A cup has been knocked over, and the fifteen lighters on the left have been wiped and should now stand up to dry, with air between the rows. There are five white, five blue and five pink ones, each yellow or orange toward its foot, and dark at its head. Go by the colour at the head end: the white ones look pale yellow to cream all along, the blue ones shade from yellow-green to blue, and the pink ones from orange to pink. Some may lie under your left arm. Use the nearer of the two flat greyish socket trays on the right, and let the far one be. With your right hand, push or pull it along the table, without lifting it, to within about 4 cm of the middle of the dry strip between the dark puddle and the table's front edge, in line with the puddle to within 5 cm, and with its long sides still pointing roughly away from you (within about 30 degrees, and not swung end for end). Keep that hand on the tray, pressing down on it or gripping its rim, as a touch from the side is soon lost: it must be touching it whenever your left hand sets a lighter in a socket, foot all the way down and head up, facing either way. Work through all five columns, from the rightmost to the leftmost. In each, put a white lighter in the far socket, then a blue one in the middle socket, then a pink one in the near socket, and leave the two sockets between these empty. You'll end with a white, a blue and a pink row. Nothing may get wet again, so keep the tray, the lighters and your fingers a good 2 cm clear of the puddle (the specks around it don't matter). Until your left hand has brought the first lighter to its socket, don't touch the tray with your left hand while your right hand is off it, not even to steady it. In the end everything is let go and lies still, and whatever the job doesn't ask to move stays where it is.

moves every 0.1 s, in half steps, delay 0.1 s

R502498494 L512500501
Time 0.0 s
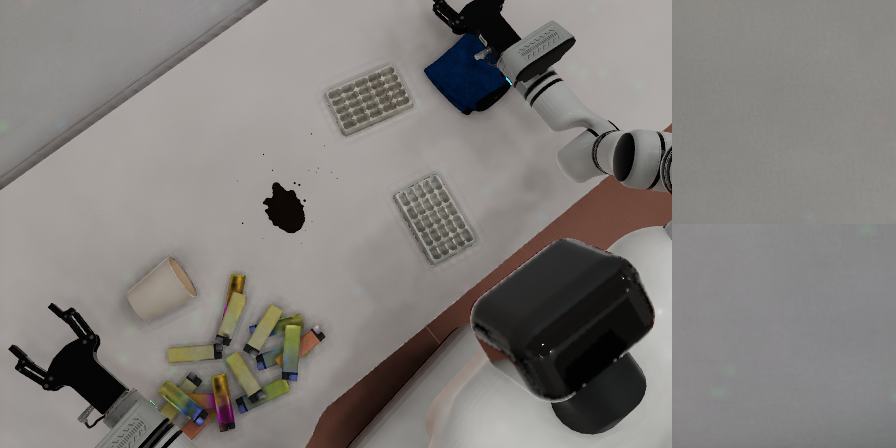C575 R540777415446509584584502554062e588722323 L398763281423494564564502577063e480718219

R504496488 L523500502
R507496480 L537500500500508493500
R508496476497498498500 L544498495502514491500
R508496469492498497500e498532379 L562500491497534480474
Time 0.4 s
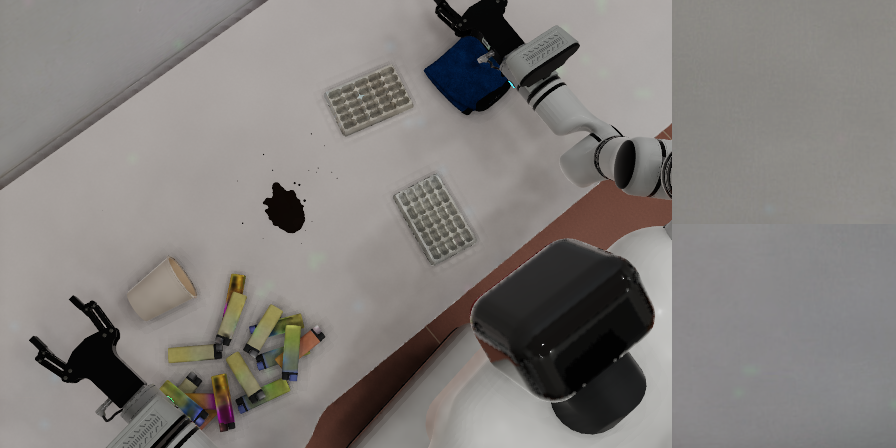C575 R540776413445507583583502555062e589723319 L405763283427496568568499574063e476715211

R514496458494500495500e527520398 L586502499497556468474
R518500449492496494477 L568498486490564470484e434420418
R536498452488496496477 L556496489485568474500e438426459
R540496443484486491487 L563502492477572478500
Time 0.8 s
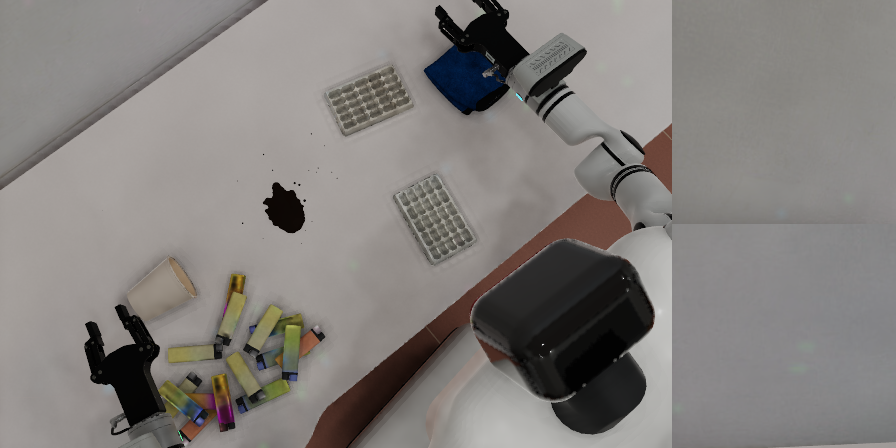C575 R540774404441513580581504559048e596727300 L423764284461512591589480540037e464703196

R537498430480476487500 L561496496474572485500
R545500426482468481500 L564488501466570492500
R543504422483462480500 L577494500458568496500
R539506422487454478500e620434543 L568496493453548502500
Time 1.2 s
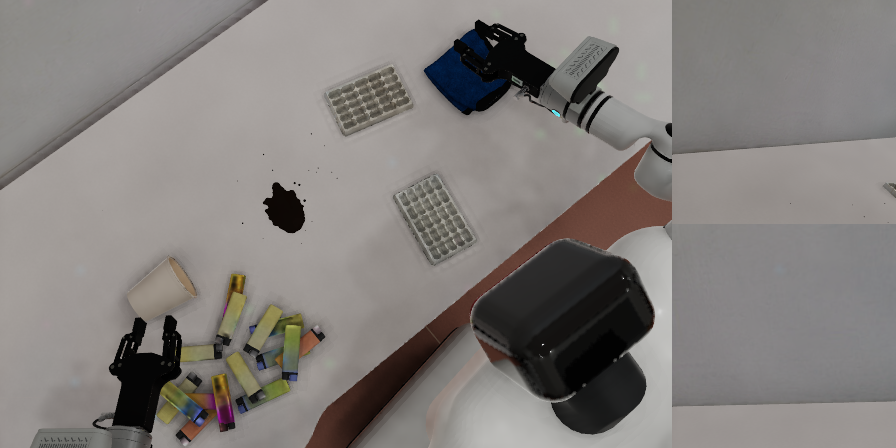C575 R545773388428529563567510573040e615721294 L439765283514536592595470497037e452688199

R533506420488448476500e602432561 L557496490452532511500
R533506430494446478500 L547494488448516513500
R524510428501444478500 L536494489448504516500
R516512429501444478500 L531492488449494514500
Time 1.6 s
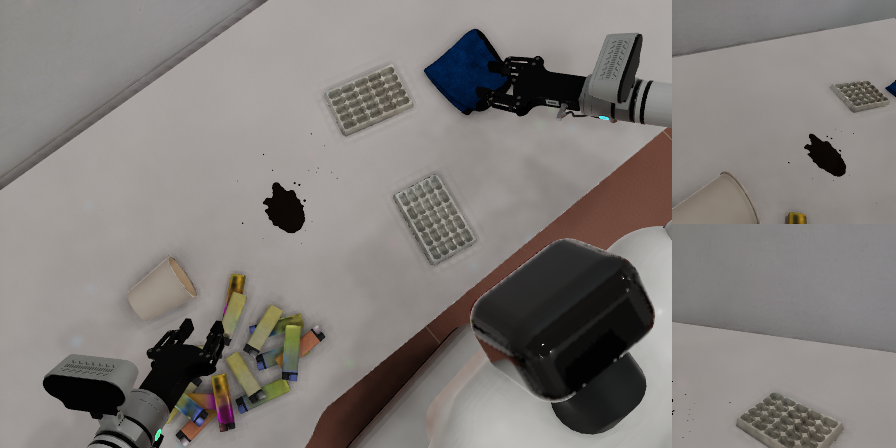C575 R550775371415544530537508592040e632710304 L454765282529567568595469491037e444664203

R515512436503444480500 L524494491451488516500
R515514444507446480500 L518492496458488516500
R512516447508448479500 L518492499461486516500e501454558
R510516453510450477500 L524490501452474514500e504456585
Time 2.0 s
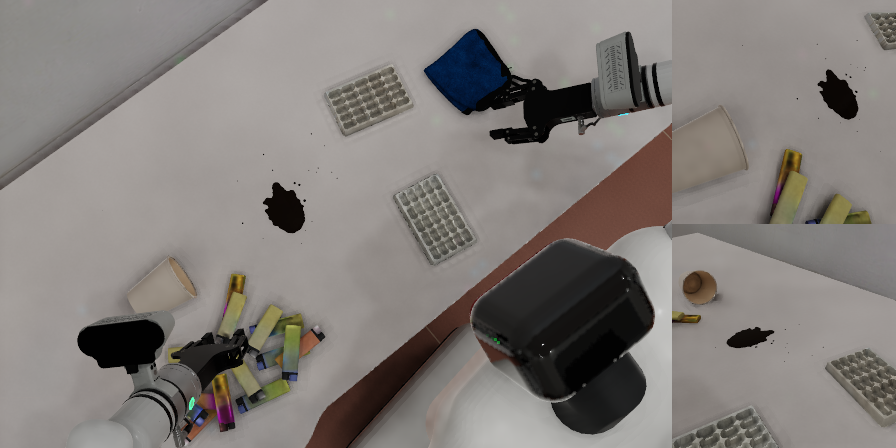C575 R553778357417556498500503600040e635703317 L460766278521586546595472509037e443651209

R508514459512450477500 L526488502439460514500e506464612
R506514465511456478500 L527490500428444516500e513474642
R504516471509462482500 L522490497418432519500e523490662
R504518475508470483500 L514488495423428522500e527502655
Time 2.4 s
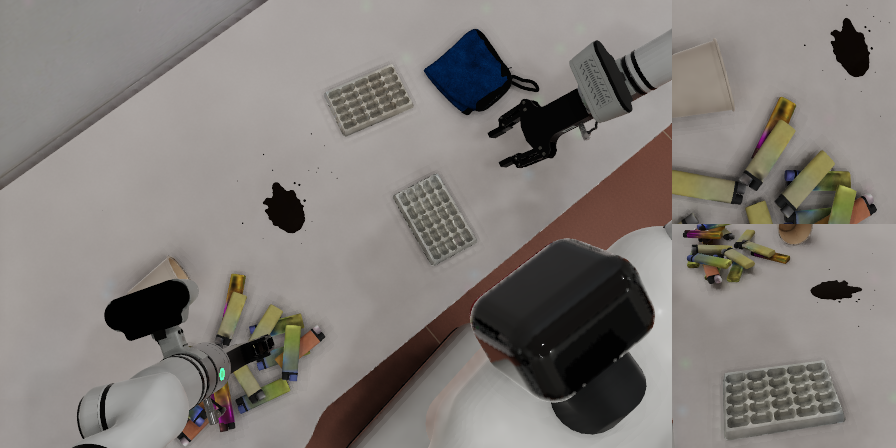C575 R555782348432569477467499594040e633698328 L469766275521595523591473531037e444647220

R502518477506476485500 L512488494433432522500e531514636
R502520481504482491500 L524490488454454515500e525518591
R501520486504488495500 L540496483480486503500
R499514492502494497500 L522500484491494498500
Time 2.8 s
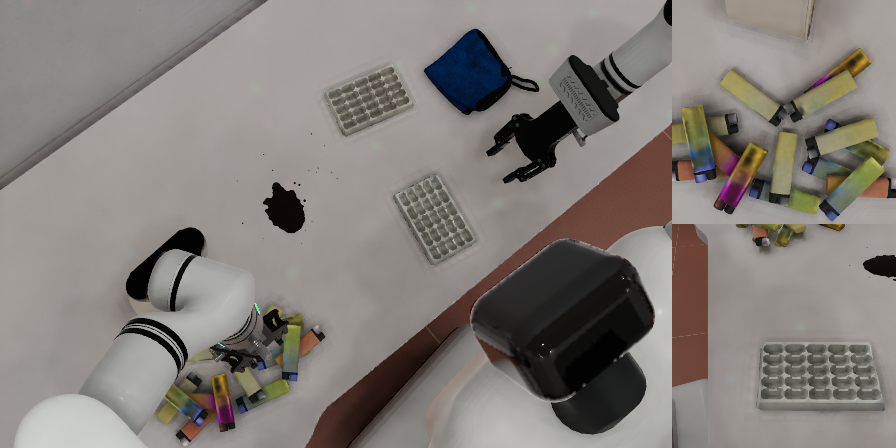C575 R556786343443576470453500588040e631697333 L473764273509599492573499569037e448649240

R497504498 L508500496
hold
hold
hold
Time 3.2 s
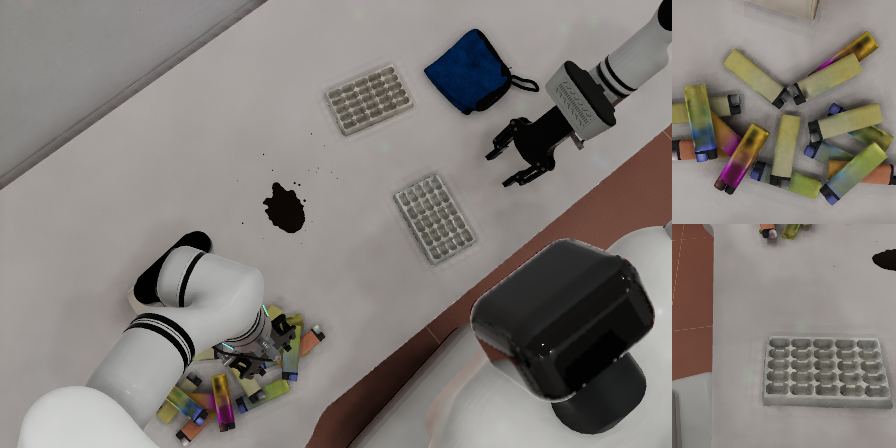C575 R556787343444577469451500587040e630697333 L475764272510599490572500569037e448650241

R482500487 L492512501504510498500
R465500474 L482522501508520499500
R452504464 L478526499511530498500
R448508463499500502500 L481524498515540496500e479542454
R445514464500502503500 L481524498517544498500e479548444
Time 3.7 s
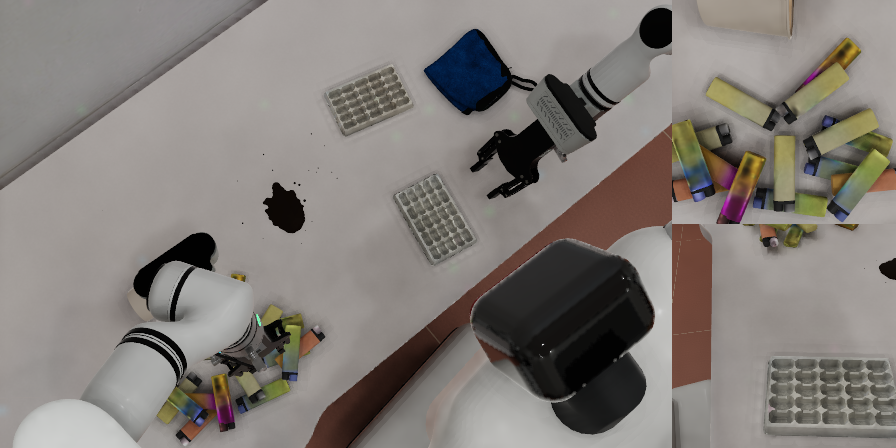C575 R549788337444577469452500588040e629699333 L472768273510599496585494553037e446653237

R448520466 L477530488516548499500
R459526472 L480530493518554499500
R466528479 L480528500522554501500
R480528487 L480530497520552503500e495538444
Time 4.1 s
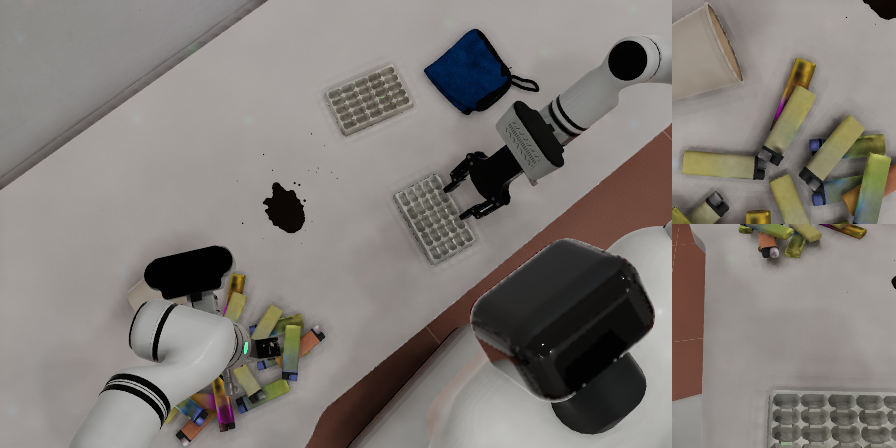C575 R540793331443577470453500588040e626703332 L468774273511599506598489514037e443660227

R488526493 L481530496520552503500e496542442
R494520498 L483534490518546503500
R497514498 L484532495518544506500
R498510499 L481528498515536506500
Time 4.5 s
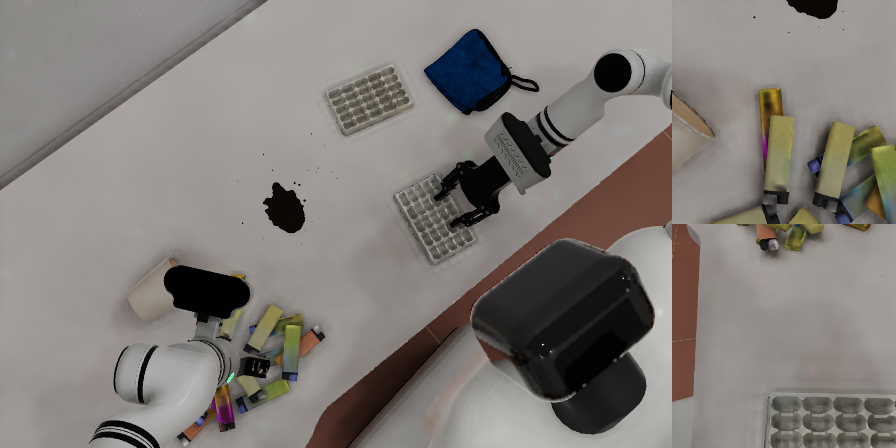C575 R537797330443577470453499588040e622707331 L465780273512598516596493472037e443667218

R500510500 L481528496512528504500
R500508500 L484530498510520503500e506534475
R498508499 L487530498506510502500e507536480
R500506500 L496520495
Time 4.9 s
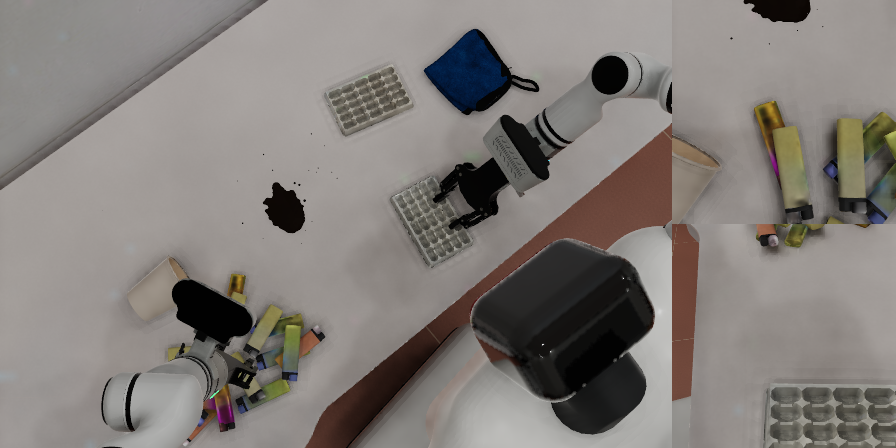C575 R537799329443576470453499588040e622708330 L460785273512597523588500453037e443671213

R504506501 L501506498
R506506502
R506506502
R506506502
R506506502
R506506502
R506506502
R506506502
R506506502
R506506502
R506506502
R506506502
R506500502
R506496502
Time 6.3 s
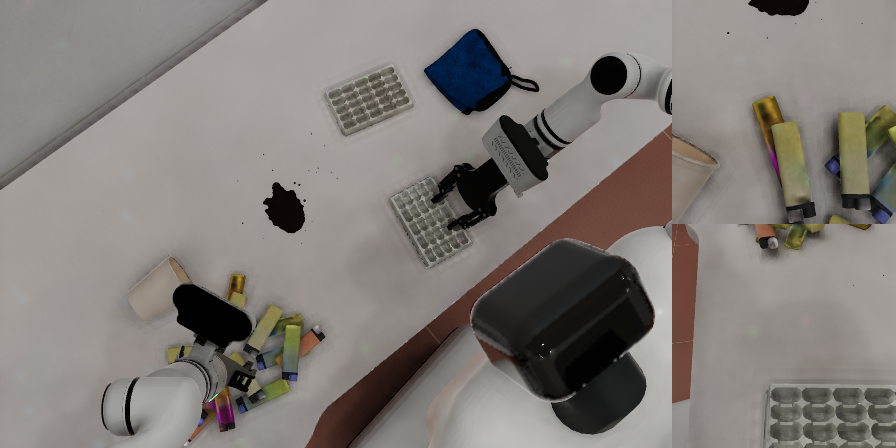C575 R537799329443576470453500588040e621708330 L460787273512597523588500452037e444674212

R495496496
R484500488
R470500477
R459500472
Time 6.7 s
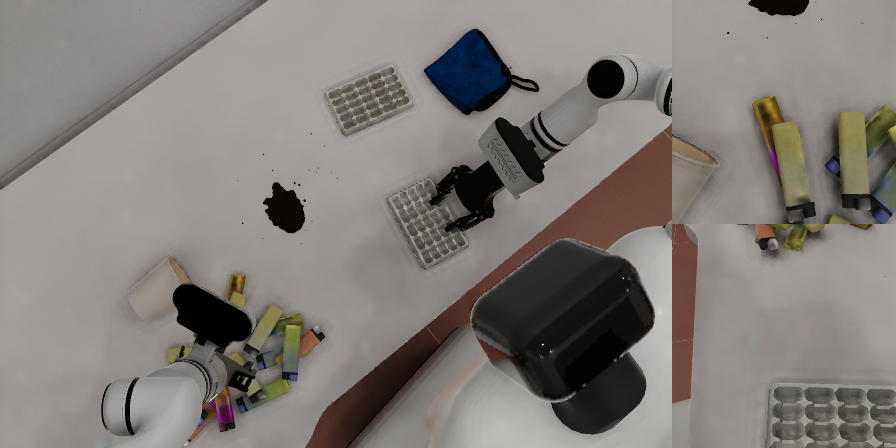C575 R535799328443577470453500588040e621708331 L460787273512597523588500452037e444674212

R451498468
R448498466
R445498464
R445498464
